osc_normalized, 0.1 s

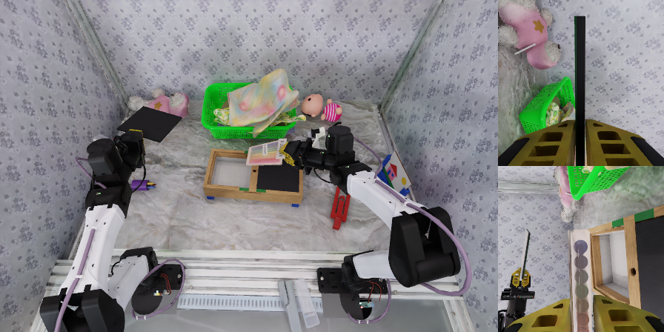R 334 -94 202, 45 83 -33, -9 -32 -94, 11. L 334 332 272, 98 0 -22, 22 -14 97, 6. Camera -171 -8 869, 56 2 -83, 3 -100 -1

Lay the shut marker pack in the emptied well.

[0.000, 0.152, 0.008, -0.099, 0.005, 0.036, 1.00, 0.000, 0.000, 0.000, 0.000, 0.000, 0.000, 1.00]
